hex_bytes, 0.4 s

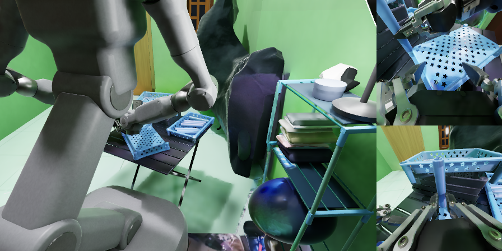R -224 515 1058, 5 39 92, 100 -2 -4, 19. L -289 552 961, 82 56 -8, -10 1 -99, 88. Camera 594, 0 48 88, 100 0 0

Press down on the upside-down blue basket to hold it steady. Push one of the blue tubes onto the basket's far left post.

7FC8027FE800800800FFF800800800800800800000
